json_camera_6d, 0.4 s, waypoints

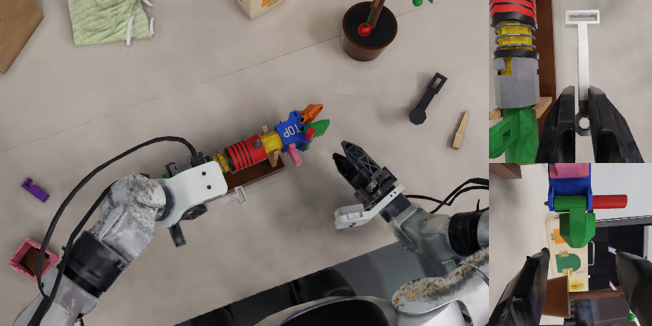R 163 -17 895, -65 -73 21, 5 -32 -95, 50. L -63 66 824, 43 11 90, 37 89 -28, 8. Camera 940, 0 -30 -96
{"right": {"position": [0.163, -0.017, 0.895], "rotation": [-0.759, 0.605, -0.239, 0.047, -0.316, -0.948], "gripper": 0.050}, "left": {"position": [-0.063, 0.066, 0.824], "rotation": [0.826, -0.450, -0.340, 0.366, 0.887, -0.283], "gripper": 0.008}}

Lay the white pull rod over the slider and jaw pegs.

{"right": {"position": [0.163, -0.017, 0.895], "rotation": [-0.760, 0.605, -0.239, 0.047, -0.316, -0.948], "gripper": 0.050}, "left": {"position": [0.018, -0.038, 0.823], "rotation": [0.832, -0.477, -0.283, 0.413, 0.874, -0.257], "gripper": 0.000}}
